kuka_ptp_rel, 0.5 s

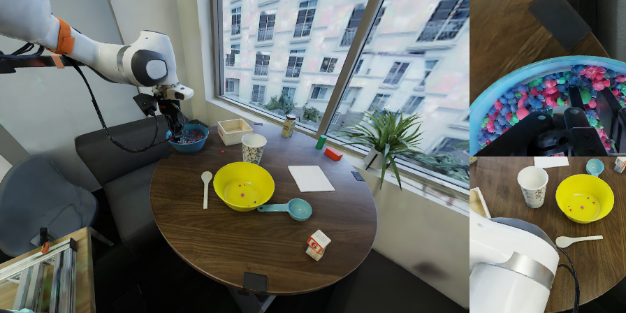R joints 20 12 11 -109 -3 120 31, 517 312 52, -1 0 -100, 0 100 0, 18. Camera 364 -279 397, 49 62 -61, 80 -60 4

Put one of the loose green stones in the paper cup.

PTP_REL {A1 0.07, A2 -0.22, A3 -0.03, A4 -0.36, A5 -0.11, A6 0.43, A7 0.13}
GRIP(0.2)
